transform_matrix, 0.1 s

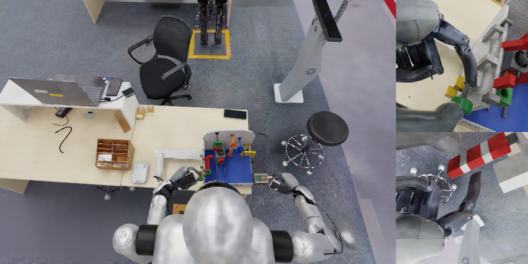R 358 -381 45, 7 47 -88, 99 5 11, 32, tips 46 122 106, 42 162 117, 15 109 55, -1 115 59, -24 114 57. L 300 73 246, -1 -83 -56, -100 3 -3, 26, tips 41 -121 90, 44 -144 128, 17 -105 64, 1 -110 63, -23 -110 63. Camera -19 39 1316, 47 3 -88, 4 -100 -1
right matrix: -0.096 0.993 0.072 0.358 0.879 0.051 0.474 -0.381 0.467 0.109 -0.877 0.045; gripper: 0.032; thumb: 0.046 0.122 0.106; index: 0.042 0.162 0.117; middle: 0.015 0.109 0.055; ring: -0.001 0.115 0.059; little: -0.024 0.114 0.057
left matrix: -0.045 -0.999 -0.011 0.300 -0.557 0.034 -0.830 0.073 0.829 -0.031 -0.558 0.246; gripper: 0.026; thumb: 0.041 -0.121 0.090; index: 0.044 -0.144 0.128; middle: 0.017 -0.105 0.064; ring: 0.001 -0.110 0.063; little: -0.023 -0.110 0.063

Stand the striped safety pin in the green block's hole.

right matrix: -0.095 0.993 0.072 0.359 0.878 0.050 0.476 -0.376 0.469 0.108 -0.877 0.043; gripper: 0.030
left matrix: -0.044 -0.999 -0.010 0.301 -0.559 0.034 -0.829 0.073 0.828 -0.031 -0.560 0.246; gripper: 0.030; index: 0.043 -0.143 0.128
